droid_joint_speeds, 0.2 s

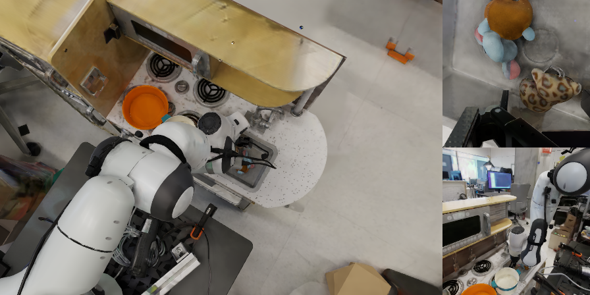R joints 4 81 -10 -86 -26 177 7, 620 -51 -38, 18 -18 -97, -34 91 -23, 81. Camera 321 -181 1300, 19 12 -97, 54 -84 0

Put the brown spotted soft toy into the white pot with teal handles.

[-0.01, -0.01, 0.01, -0.01, -0.03, 0.00, 0.01, 0.08]
